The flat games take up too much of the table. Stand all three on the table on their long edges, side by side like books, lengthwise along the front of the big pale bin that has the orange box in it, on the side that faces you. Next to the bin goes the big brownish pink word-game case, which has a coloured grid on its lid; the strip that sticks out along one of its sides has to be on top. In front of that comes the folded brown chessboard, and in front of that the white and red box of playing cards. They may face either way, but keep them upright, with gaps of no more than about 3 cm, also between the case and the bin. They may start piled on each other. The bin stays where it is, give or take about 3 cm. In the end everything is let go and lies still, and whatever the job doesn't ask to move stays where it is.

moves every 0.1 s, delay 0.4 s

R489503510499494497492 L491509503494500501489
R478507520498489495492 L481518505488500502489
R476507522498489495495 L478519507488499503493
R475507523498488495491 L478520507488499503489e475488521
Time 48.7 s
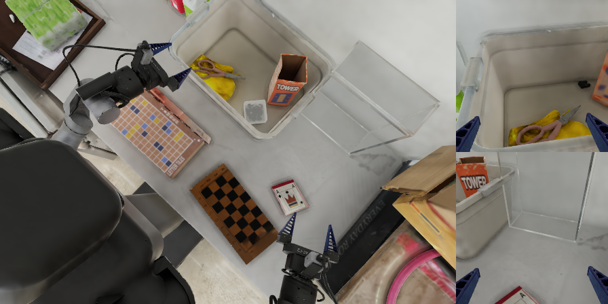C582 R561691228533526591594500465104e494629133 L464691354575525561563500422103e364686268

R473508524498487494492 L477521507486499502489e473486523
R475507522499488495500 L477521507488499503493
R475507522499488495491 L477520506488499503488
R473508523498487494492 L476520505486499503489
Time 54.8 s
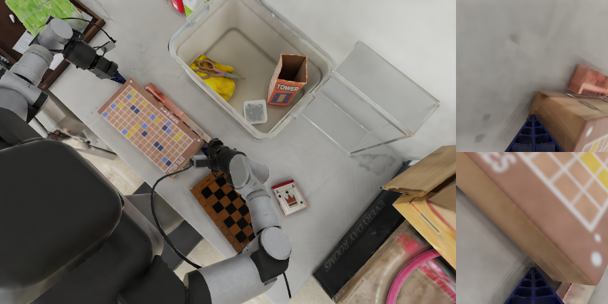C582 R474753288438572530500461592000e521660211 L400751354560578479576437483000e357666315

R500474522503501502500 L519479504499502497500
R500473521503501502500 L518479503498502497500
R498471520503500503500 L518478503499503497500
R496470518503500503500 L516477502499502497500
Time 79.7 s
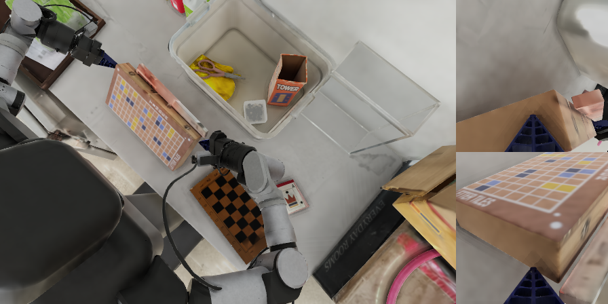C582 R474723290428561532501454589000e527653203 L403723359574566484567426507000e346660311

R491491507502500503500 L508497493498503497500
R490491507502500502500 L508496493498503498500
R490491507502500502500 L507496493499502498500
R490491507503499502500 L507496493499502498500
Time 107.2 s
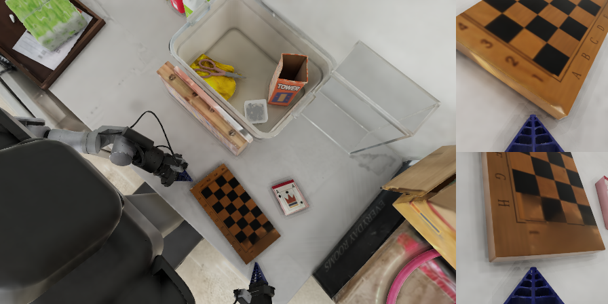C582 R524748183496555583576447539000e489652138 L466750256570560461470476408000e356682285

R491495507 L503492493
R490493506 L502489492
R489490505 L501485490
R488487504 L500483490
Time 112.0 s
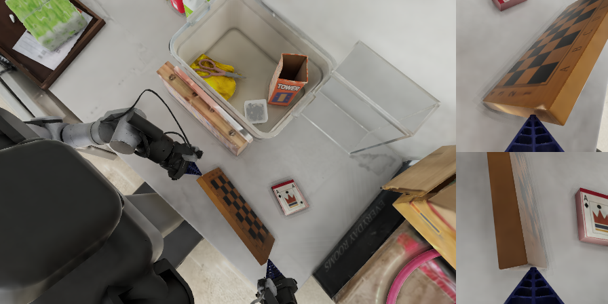C582 R533720192483570569586477545000e508611140 L478722261564565459473468409000e371686287

R502495515499498507500 L512493501494500504500e518495517
R501495514500499506500 L511494500495500503500e515493517
R500497513498499508500 L511494499494501504500
R503496515499499507500 L511494499494501504500
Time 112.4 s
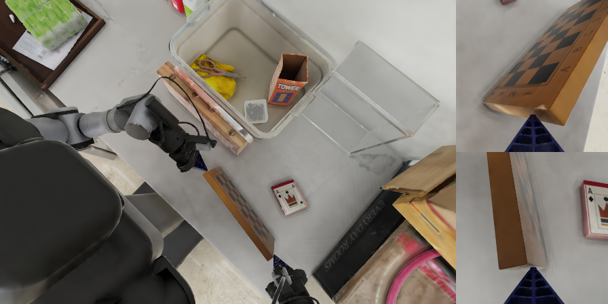C582 R537720196473574561588494547000e515611147 L483720265555568452479456413000e383686294

R500496513501500505500 L508495497496501502500
R497497511501500505500 L507495497496501501500
R496498510500499505500 L507495497496500501500
R498497512500499505500 L508495497496500502500e509494510
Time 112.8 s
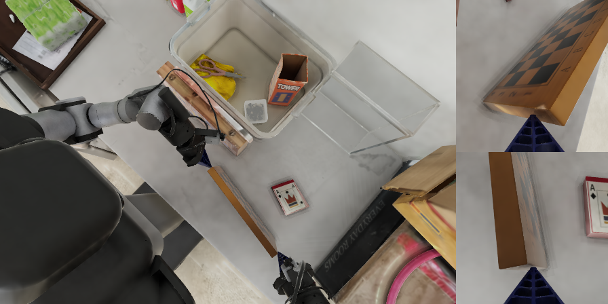C582 R540719198466575556588504547000e518615149 L486720267550569448483449416000e390684300

R498497512500499505500 L508495497496500502500e510493512
R498497512501500505500 L507495497496501502500
R498498511501500505500 L508495497496501501500
R496498510501499504500 L506495496
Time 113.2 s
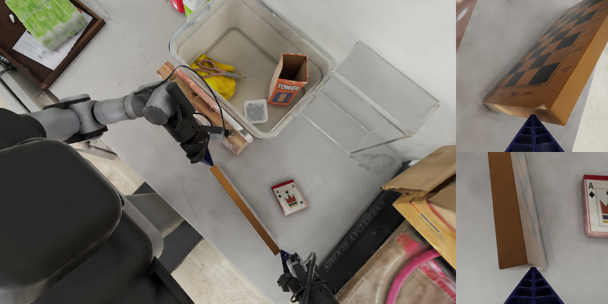C582 R542720199463576554588509547000e519619150 L487720268547569445485445418000e394683302

R495497509502499502500 L504495495
R493497508503500502500 L504495494
R493497508503500502500 L504495494
R494497508502499502500 L504495494
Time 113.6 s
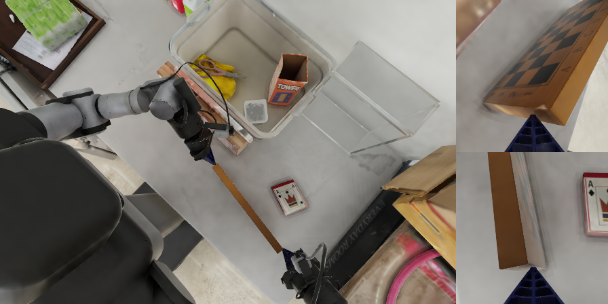C582 R544720201460576552587514546000e520623151 L489720270544569443487442420000e397681305

R494497508502499502500 L503495494
R493497508502499502500 L503495494
R493497508503499502500 L503495494
R493497508503499502500 L503494494
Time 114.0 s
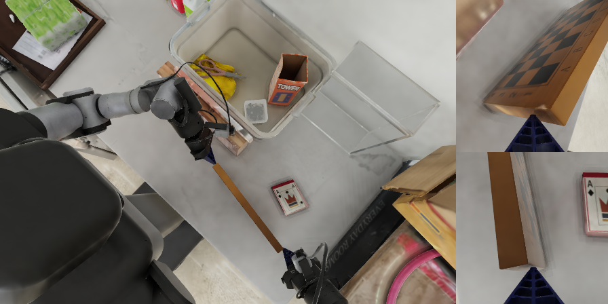C582 R544720201460575552588514546000e520623152 L489720270544569443487441420000e397680305

R493497508502500502500 L503494494
R493497508502500503500 L503495494
R493497508503499502500 L503495494
R493497508503499502500 L504494494
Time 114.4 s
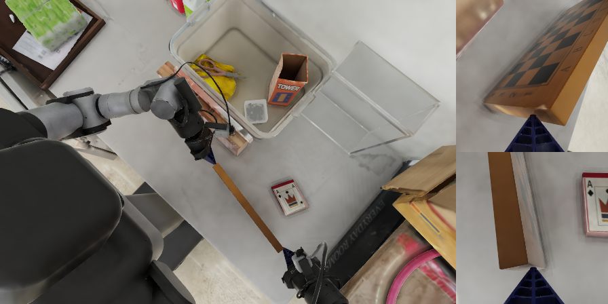C582 R544720201460576552587514547000e520623152 L489720270544569443487441420000e397680305

R493498508502500502500 L504494494
R494497508502500502500 L503495494
R493497508503499502500 L503495494
R493497508503499502500 L504495494
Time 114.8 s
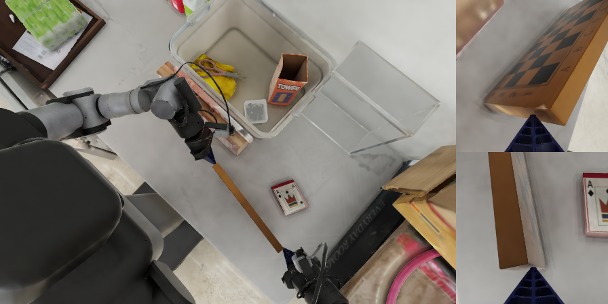C582 R544720201460576552587514547000e520623152 L489720270544569443487441420000e397680305

R496497506502499503500 L503497497
R499498504502500503500 L502499500
R502498501 L500499503
R503499498 L498499506
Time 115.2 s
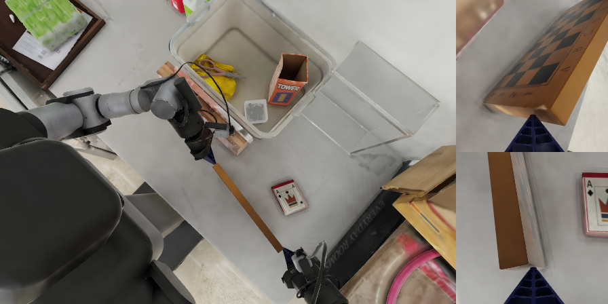C582 R544720201460576552587514546000e520623152 L489720270544569443487441420000e397680305

R513500503501500499515 L498485506501500499514
R521501509500500497515 L498470505502501499506
R522499512500501497511 L500463503502503497500
R516500517499501497524 L506467496503505495500
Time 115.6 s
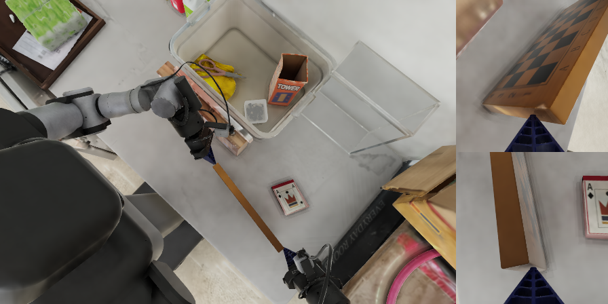C582 R544719201458574553587515547000e521626153 L489720270544568441486441421000e397680306

R510501523499501496523 L512469488505506494506
R507501527500501496512 L514468483505507493507
R506506525499500496524 L513469482505508493512
R508510526499500496523 L513469483505508493509
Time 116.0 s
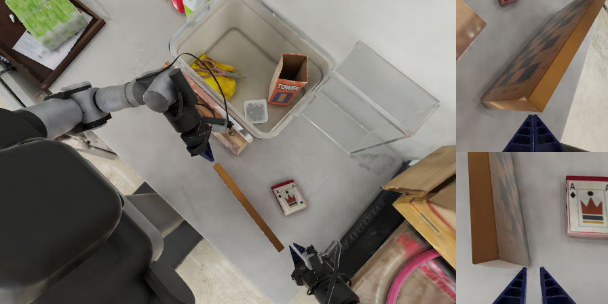C582 R552719204461576553588513546020e523629156 L488710271544568441482443420002e398678309

R506512528500500497513 L514470483505508493505e522484509
R507517527500501496523 L515474482506508492510e522483509
R508522527499501496523 L515477481506509492509
R506522525499501496513 L514479481506509493505
